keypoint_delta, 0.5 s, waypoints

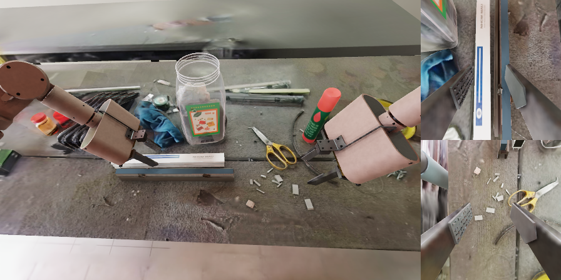R 227 437 224, -38 93 2, 3 -1 100, 61. L -196 486 307, 53 85 -1, -1 -1 -100, 48. Camera 573, -4 80 59, 100 5 0

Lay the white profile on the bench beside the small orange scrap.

R593485483499500491500501509 L521500512510493496509494505
